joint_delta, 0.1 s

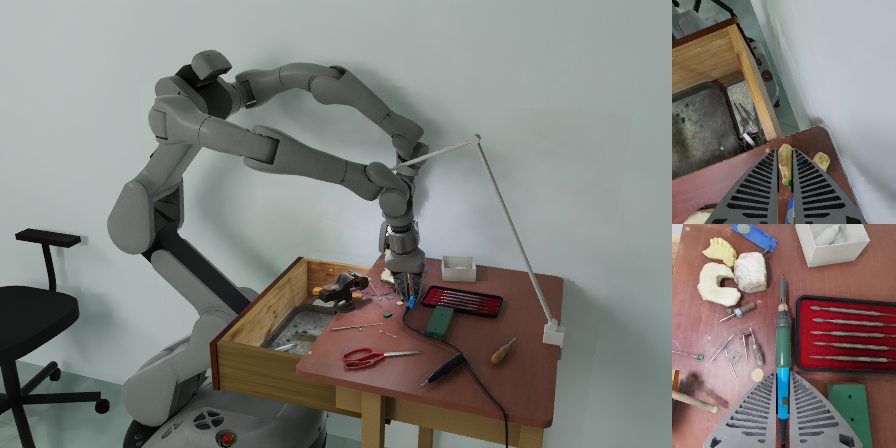R joints 36 -20 -111 -58 39 -24 52, 629 -48 30, 8 29 -95, 100 -1 9, 14. L joints -59 -15 -163 -62 27 -52 44, 474 243 42, -23 2 -97, 36 93 -7, 17. Camera 962 -1614 822, -31 89 -34, 94 33 0

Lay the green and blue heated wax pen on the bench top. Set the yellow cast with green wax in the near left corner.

R497501501502500503499494 L506502500503499504499495
